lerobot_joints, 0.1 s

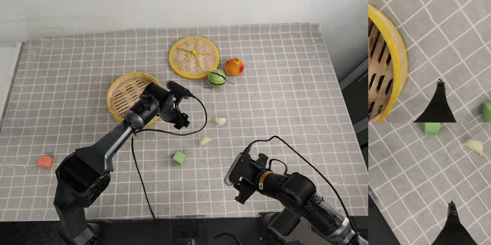R joints 40 46 -38 2 57 -18, 149 -169 167, 35 33 -87, 81 -57 11, 40. L joints -38 116 -102 -1 68 -1, 358 12 111, 14 -13 -98, -61 -79 2, 60. Camera 28 -15 872, 38 -1 -92, -5 -100 -1
{"right_j1.pos": 40.0, "right_j2.pos": 46.1, "right_j3.pos": -38.1, "right_j4.pos": 1.9, "right_j5.pos": 56.6, "right_j6.pos": -18.1, "right_grip.pos": 40, "left_j1.pos": -38.1, "left_j2.pos": 116.2, "left_j3.pos": -101.8, "left_j4.pos": -0.7, "left_j5.pos": 68.0, "left_j6.pos": -0.5, "left_grip.pos": 60}

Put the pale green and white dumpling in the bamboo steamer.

{"right_j1.pos": 40.0, "right_j2.pos": 46.1, "right_j3.pos": -38.1, "right_j4.pos": 1.9, "right_j5.pos": 56.6, "right_j6.pos": -18.1, "right_grip.pos": 40, "left_j1.pos": -42.9, "left_j2.pos": 118.1, "left_j3.pos": -104.2, "left_j4.pos": -0.7, "left_j5.pos": 67.5, "left_j6.pos": 2.8, "left_grip.pos": 68}
